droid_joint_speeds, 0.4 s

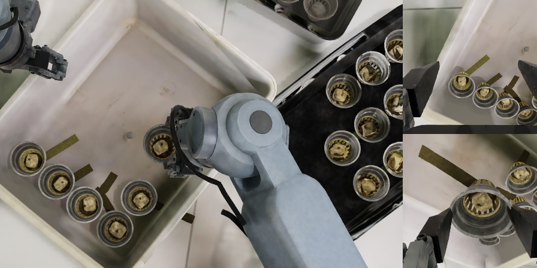R joints -42 63 -21 102 143 28 75, 330 17 186, -2 37 -93, -94 -34 -11, 56. L joints 35 -33 25 -111 -136 28 -79, 348 243 215, 4 1 -100, 25 -97 0, 77. Camera 191 -98 1189, 17 7 -98, 39 -92 0

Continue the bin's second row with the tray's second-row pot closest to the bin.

[-0.01, 0.17, -0.29, 0.06, -0.11, 0.21, -0.08, 0.55, 0.00, 0.00, 0.00, 0.00, 0.00, 0.00, 0.00, 0.25]
